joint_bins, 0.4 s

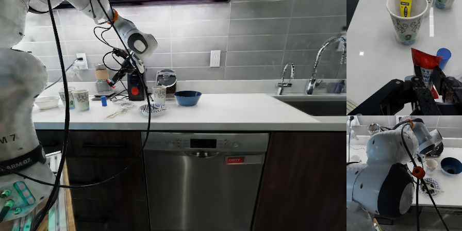R joints 57 31 -31 -95 53 87 46, 450 -385 145, 36 64 -68, 85 -52 -4, 21. Camera -554 -136 301, 78 -52 -34, -56 -83 -2

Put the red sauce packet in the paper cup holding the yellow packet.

129 129 133 127 131 122 125 0
